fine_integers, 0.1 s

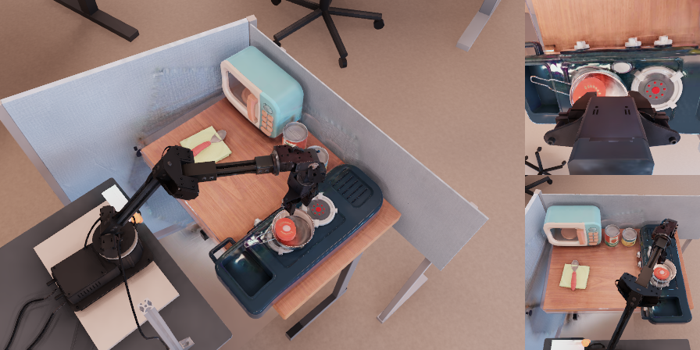R 365 -194 121, -17 1 -99, 99 -3 -17, 37. Camera -10 -542 1068, 33 41 -85, 79 -62 0
36548,-19429,12139,-21611,-21020,1755,3672

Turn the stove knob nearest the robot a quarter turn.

35648,-16745,11602,-20821,-20736,2983,3684
